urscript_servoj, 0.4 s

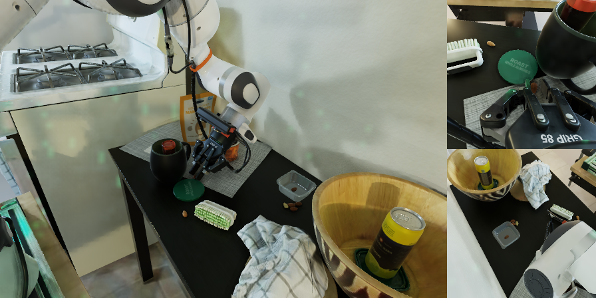R joints 3 52 0 -87 6 95 2, 489 48 16, -71 7 -70, 7 100 3, 29. Camera 95 -437 502, 61 58 -54, 71 -70 5
servoj([0.0534, 0.9122, -0.0087, -1.5160, 0.1049, 1.6657, 0.0321])
rq_move(171)

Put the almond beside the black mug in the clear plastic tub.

servoj([0.0473, 0.9045, -0.0047, -1.5289, 0.0969, 1.6748, 0.0310])
rq_move(255)
